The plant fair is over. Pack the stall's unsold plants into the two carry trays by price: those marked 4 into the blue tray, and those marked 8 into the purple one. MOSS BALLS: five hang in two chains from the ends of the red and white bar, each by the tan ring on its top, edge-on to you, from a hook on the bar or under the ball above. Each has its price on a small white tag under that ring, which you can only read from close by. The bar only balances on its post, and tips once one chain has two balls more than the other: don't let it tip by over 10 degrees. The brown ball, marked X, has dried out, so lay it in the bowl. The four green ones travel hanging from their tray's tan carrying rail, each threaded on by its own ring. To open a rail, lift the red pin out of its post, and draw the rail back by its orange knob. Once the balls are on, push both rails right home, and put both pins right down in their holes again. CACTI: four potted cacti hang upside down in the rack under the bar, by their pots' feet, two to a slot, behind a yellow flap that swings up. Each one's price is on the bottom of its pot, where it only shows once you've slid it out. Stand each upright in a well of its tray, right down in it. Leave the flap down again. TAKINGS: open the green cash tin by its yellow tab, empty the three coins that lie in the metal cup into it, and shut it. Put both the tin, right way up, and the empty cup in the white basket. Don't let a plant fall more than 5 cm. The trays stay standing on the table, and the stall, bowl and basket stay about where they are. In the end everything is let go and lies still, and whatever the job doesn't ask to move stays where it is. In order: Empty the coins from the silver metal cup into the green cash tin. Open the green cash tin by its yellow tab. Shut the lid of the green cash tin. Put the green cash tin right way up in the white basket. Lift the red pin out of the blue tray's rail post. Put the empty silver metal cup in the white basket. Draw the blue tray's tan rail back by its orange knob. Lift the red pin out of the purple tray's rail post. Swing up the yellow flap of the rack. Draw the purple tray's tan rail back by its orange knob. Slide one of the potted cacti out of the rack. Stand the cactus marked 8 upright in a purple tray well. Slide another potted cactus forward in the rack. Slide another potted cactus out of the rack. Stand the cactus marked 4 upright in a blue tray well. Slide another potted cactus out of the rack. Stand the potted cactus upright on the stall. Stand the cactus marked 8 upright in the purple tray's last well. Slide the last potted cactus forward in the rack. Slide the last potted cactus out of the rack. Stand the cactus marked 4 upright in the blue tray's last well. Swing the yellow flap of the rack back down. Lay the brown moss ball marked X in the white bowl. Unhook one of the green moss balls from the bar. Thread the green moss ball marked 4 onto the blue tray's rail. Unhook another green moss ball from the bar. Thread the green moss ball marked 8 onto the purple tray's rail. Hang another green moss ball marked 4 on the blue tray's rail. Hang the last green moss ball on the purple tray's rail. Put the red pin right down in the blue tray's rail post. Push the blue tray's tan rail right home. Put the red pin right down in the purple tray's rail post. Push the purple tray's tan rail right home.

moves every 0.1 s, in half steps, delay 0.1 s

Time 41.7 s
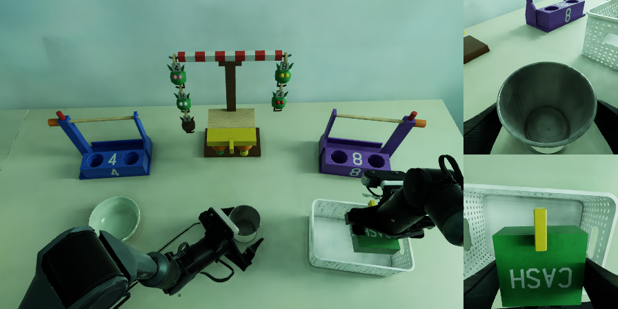C555 R575659312499600503600501491084 L505678324567545559565502424099

R517490507504512495490
R514488506505508497490
R513488507505506497490
R513488507505504497490
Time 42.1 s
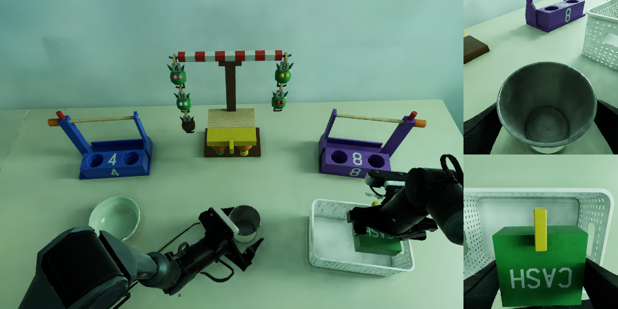C555 R576659312500600502599501486084 L505678324567545559565502424099

R511488508505504497490
R508488507505504497490
R506488506505502497490
R504490507
